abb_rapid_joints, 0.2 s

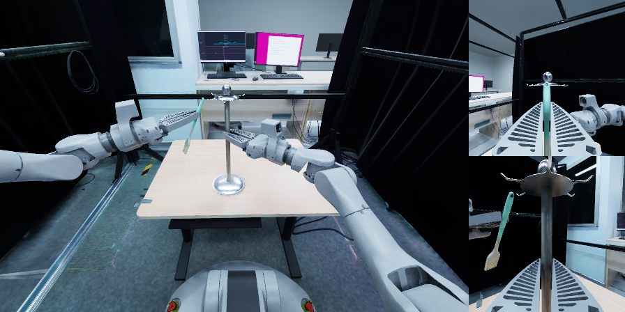R joints -55 -16 -13 -101 20 -21 35, 520 49 253, 62 79 0, 79 -62 0, 18. L joints -24 69 131 -85 -104 -43 -56, 470 159 344, 45 -88 15, -89 -45 0, 11. Base. Camera -121 26 568, 84 0 -54, 0 -100 0
T_ROB_R: MoveAbsJ [-54.9,-16.4,-13.0,-100.8,20.3,-21.2,35.4], vmax, fine, tool0;
T_ROB_R: g_MoveTo 18.4;
T_ROB_L: MoveAbsJ [-23.8,69.5,131.1,-85.0,-104.4,-42.8,-55.8], vmax, fine, tool0;
T_ROB_L: g_MoveTo 11.0;
Set_base [0.0,0.0,0.0];

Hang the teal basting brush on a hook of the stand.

T_ROB_R: g_MoveTo 0.0;
T_ROB_L: MoveAbsJ [-24.1,69.4,131.1,-85.2,-104.4,-42.5,-55.3], vmax, fine, tool0;
T_ROB_L: g_MoveTo 0.0;
Set_base [0.0,-0.1,0.0];
